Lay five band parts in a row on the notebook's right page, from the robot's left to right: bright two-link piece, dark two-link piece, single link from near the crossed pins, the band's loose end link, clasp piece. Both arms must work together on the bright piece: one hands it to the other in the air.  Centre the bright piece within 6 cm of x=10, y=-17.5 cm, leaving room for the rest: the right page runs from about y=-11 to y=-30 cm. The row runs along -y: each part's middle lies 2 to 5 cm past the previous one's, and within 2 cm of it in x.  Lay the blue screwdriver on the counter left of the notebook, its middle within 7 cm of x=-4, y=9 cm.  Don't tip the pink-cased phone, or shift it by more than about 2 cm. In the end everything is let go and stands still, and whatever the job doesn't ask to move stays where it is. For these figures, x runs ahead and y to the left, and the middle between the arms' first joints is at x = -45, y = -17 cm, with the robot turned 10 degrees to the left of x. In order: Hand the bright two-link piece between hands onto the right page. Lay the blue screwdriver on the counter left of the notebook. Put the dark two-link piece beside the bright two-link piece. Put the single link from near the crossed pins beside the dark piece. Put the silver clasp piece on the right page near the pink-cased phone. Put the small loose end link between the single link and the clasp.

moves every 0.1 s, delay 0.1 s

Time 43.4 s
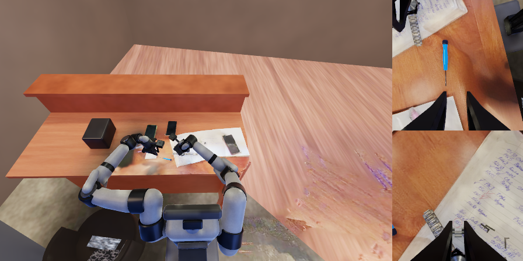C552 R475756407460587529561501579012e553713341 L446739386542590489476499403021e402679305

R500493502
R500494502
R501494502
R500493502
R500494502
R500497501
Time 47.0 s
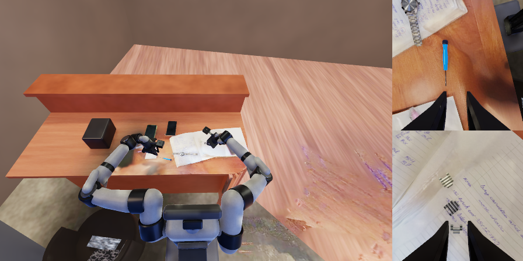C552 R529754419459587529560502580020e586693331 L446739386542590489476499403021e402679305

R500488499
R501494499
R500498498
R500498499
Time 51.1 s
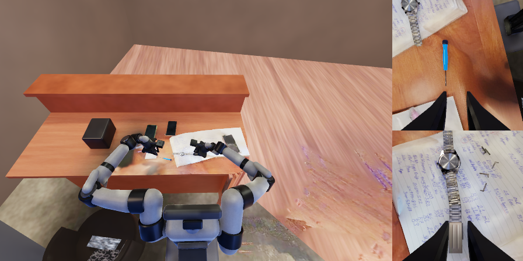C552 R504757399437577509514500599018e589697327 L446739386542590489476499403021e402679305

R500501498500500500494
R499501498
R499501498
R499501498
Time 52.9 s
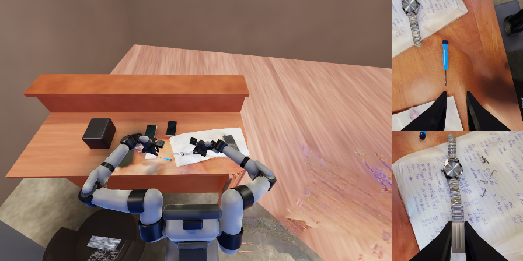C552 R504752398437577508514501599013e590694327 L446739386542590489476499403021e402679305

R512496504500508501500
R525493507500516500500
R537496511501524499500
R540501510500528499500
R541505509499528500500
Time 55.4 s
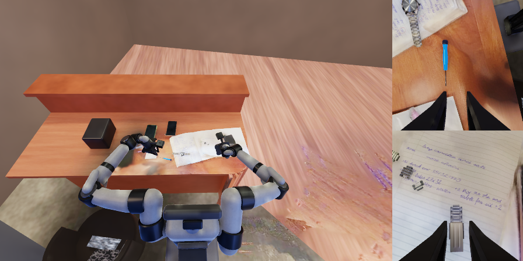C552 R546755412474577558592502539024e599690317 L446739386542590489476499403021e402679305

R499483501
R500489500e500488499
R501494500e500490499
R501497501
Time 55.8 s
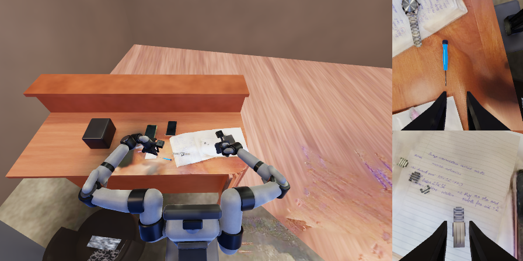C552 R545750412474577558592502540024e599687317 L446739386542590489476499403021e402679305

R502499502
R501498502
R501498501
hold
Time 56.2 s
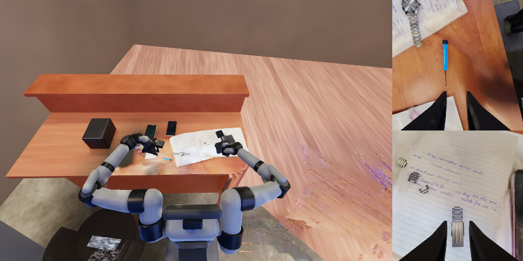C552 R546750412474577558592501539024e599686317 L446739386542590489476499403021e402679305

hold
hold
hold
R488499498501492502500
R477498496502485503500
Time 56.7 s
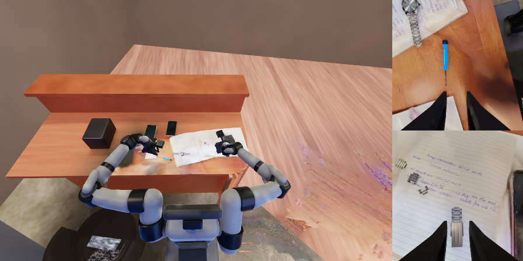C552 R545750412472577558591503541024e599686317 L446739386542590489476499403021e402679305

R470497493504478502500
R463496491504474503500
R462496491503473503500
R462496492504473503500
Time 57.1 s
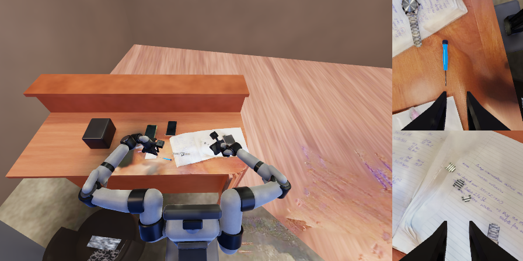C552 R533749408451573548574505567024e599686317 L446739386542590489476499403021e402679305

R460496492504473504500
R460498491503473504500
R462498492503473504500
R461497492504473504500
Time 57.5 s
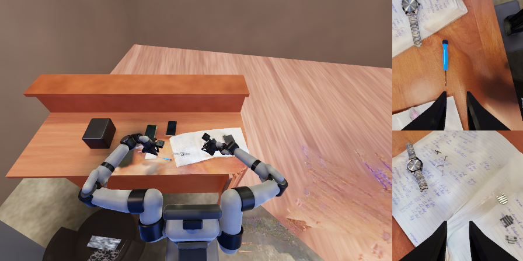C552 R517747404431567528542505591024e597687320 L446739386542590489476499403021e402679305

R462499492504474504500
R463500492504474504500
R472512496502484502500
R480524498501494501500
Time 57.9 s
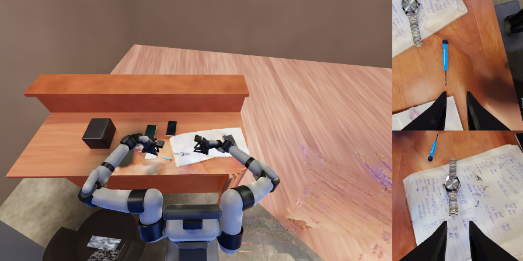C552 R503747400422562504507502600024e592692325 L446739386542590489476499403021e402679305

R491520499
R497510499
R500502501
R500501502
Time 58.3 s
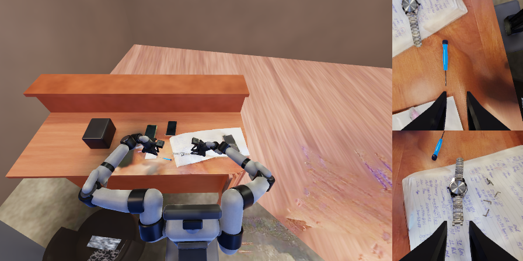C552 R499752399421561501503502600024e589696327 L446739386542590489476499403021e402679305

R500501502
R500501502
hold
hold
hold
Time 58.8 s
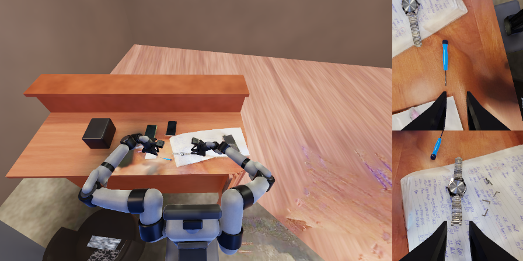C552 R499752399421561502503501600024e589696327 L446739386542590489476499403021e402679305

hold
R498504499501502499500
R495508498502503499500
R494509496501502500500
R496509494
R497508496499501500500
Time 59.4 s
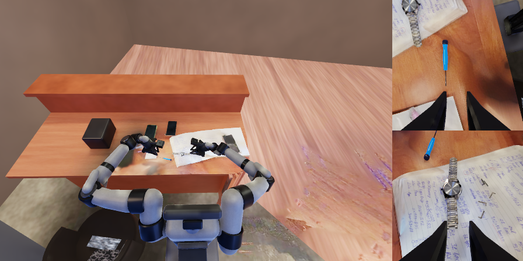C552 R498753400421561507507498600024e589697327 L446739386542590489476499403021e402679305

R497507497
R497510496
R498511496499500500500
R498508497
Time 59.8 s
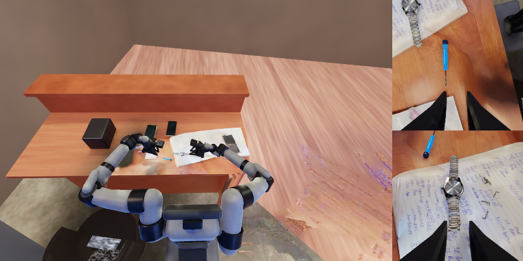C552 R497756399421561507508498600024e588699327 L446739386542590489476499403021e402679305

R500505498
R500503498
R500502498
R500502498
R500502498
R500502499
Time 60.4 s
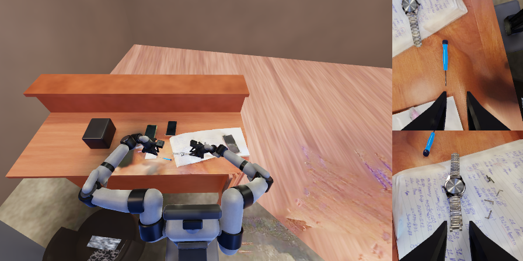C552 R497757399421561507508499600024e588699327 L446739386542590489476499403021e402679305

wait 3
R500501500
R500502500
R500502499500500500495
R500502499500501499495
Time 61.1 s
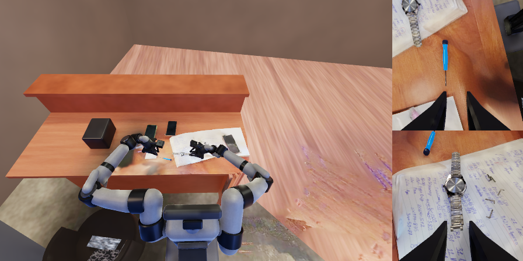C552 R497757399421561507508498600022e588699327 L446739386542590489476499403021e402679305

R500502499500500499492
R500502499500500500492
R499501498499500500493
R499501498
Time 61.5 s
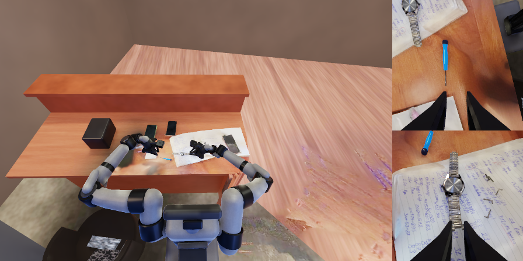C552 R497757399421561508509498600012e588699327 L446739386542590489476499403021e402679305

R500501498
R500501498
R501495499500500500495
R501488499500500500506
R501482500
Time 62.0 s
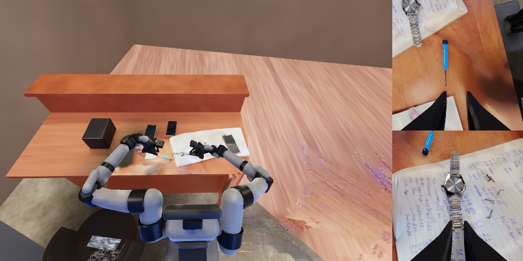C552 R497757398422561508509498600012e588699327 L446739386542590489476499403021e402679305

R503478503
R502485503
R501492502
R500495502
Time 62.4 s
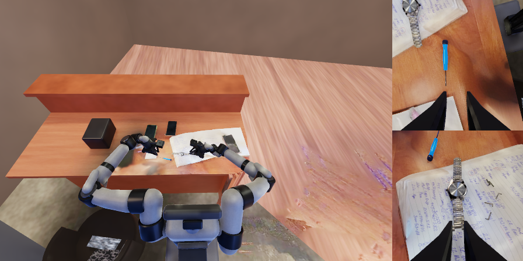C552 R497753398422562508509498600012e589697326 L446739386542590489476499403022e402679305

R500495502
R500495502
R500495502
R500495502
R500496502
R500497501
hold
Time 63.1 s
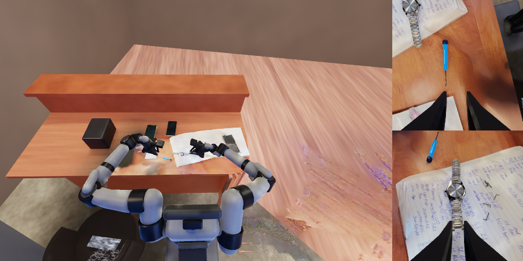C552 R497752398422561508509498600012e590696326 L446739386542590489476499403021e402679305

hold
R511494504499508499500
R522490509498516498500
R534490515498523496500
R539494516497527495500
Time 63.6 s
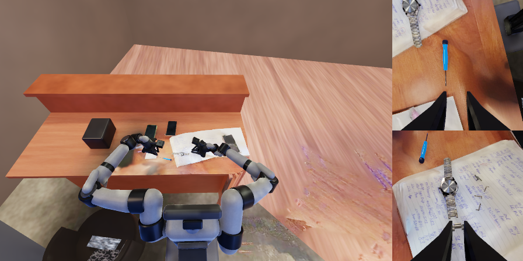C552 R504749402425563521528501596012e592693324 L446739386542590489476499403021e402679305

R539499514496528495500
R538500514497528496500
R537501514497527496500
R538503512496527496500
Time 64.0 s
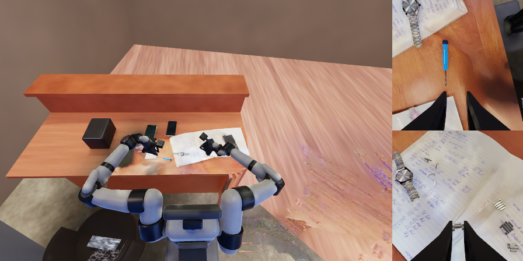C552 R519747409442568545563503577012e596690321 L446739386542590489476499403021e402679305

R537506511496527496500
R535506511496527496500
R528509508497520497500
R521511507498513498500
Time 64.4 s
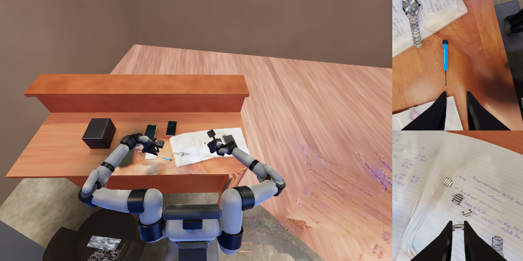C552 R533748414465573558586502550012e596691320 L446739386542590489476499403022e402679305

R512516503498506499500
R508518503
R504516502
R502513501
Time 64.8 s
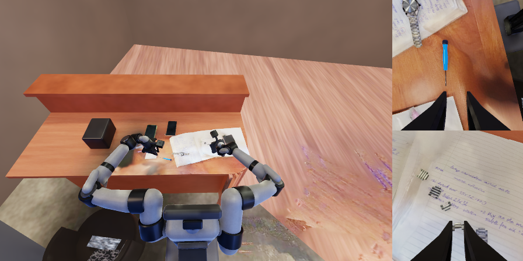C552 R537753415468575559589502546012e596692321 L446739386542590489476499403022e402679305

R500507500501500500514
R500504501501500500508
R501504500
R501504500
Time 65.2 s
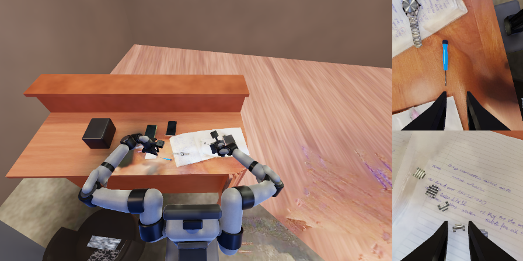C552 R537754415468574559589502545021e596693321 L446739386542590489476499403022e402679305

R501503500
R501503501
R500503500
R501496500
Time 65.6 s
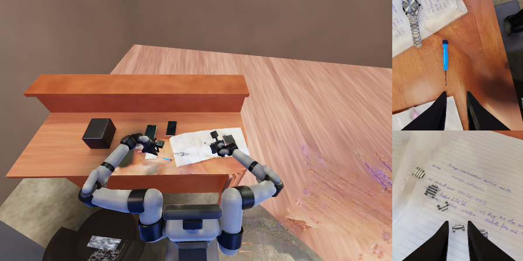C552 R537754415468574559589502546020e596693321 L446739386542590489476499403022e402679305

R501489500
R500484500
R500482500e500483501
R501488500e499487501
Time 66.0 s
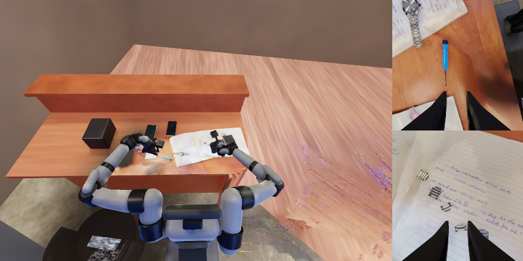C552 R536752415467574559589503546020e596692321 L446739386542590489476499403022e402679305

R502492502
R503498501
R502498501
R502498501
R502499501
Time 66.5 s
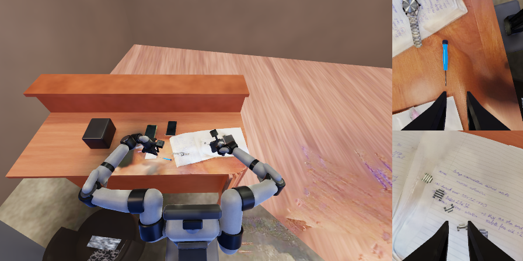C552 R536750414467574559588502547020e596689321 L446739386542590489476499403022e402679305

R502499501
R502499501
hold
hold
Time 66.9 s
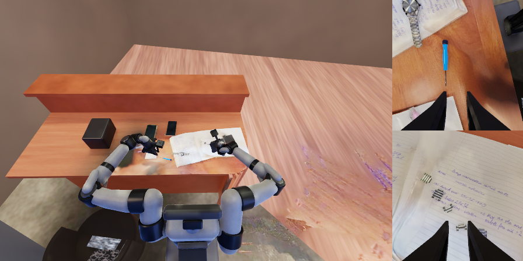C552 R536750415468574559589502546020e596689320 L446739386542590489476499403022e402679305

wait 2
R506494495500496500500
R513488491500492500500
R521481488501488499500
R523478485501485498500
R526478484500485498500
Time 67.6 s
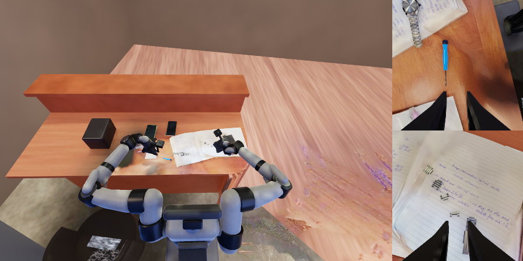C552 R543744410459574553581503559020e600681314 L446739386542590489476499403022e402679305

R525478484500486499500
R520482487501488499500
R515485490501490499500
R506492494500494500500
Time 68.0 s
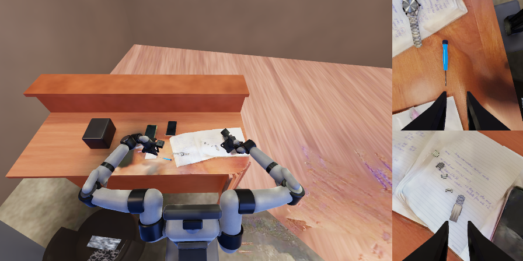C552 R552737405452575546571502570020e604673306 L446739386542590489476499403022e402679305

R499497498
R496500499
R496500499
R496501499
R496501499
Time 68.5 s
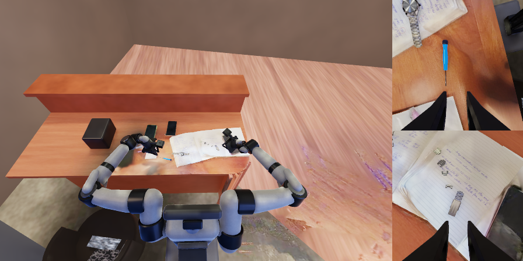C552 R553736405451575545569502572020e604672305 L446739386542590489476499403022e402679305

R497500499
R498500499
hold
hold
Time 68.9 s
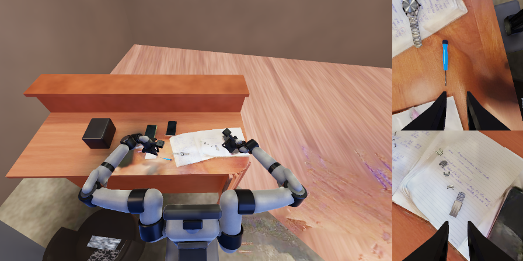C552 R553736405451575545569502573020e604672305 L446739386542590489476499403022e402679305

hold
hold
hold
hold
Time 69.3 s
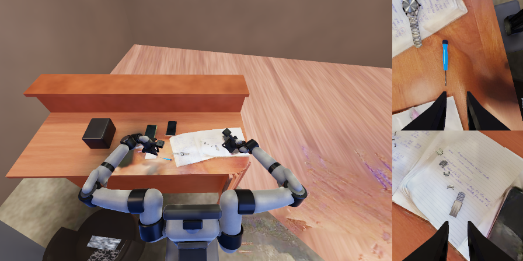C552 R553736405451575545569502573020e604672305 L446739386542590489476499403022e402679305

hold
hold
hold
hold
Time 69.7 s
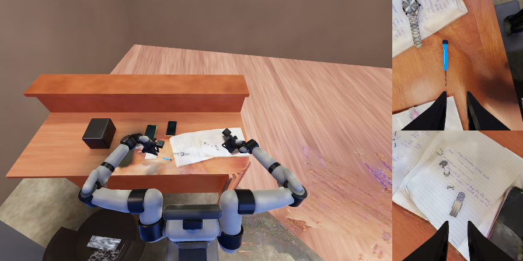C552 R553736404451575545569502573020e604672305 L446739386542590489476499403022e402679305

hold
hold
hold
hold
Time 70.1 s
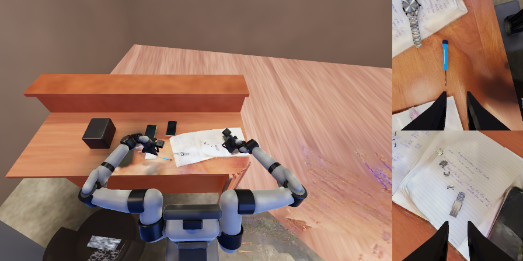C552 R553736404451575545569502573020e604672305 L446739386542590489476499403022e402679305

done
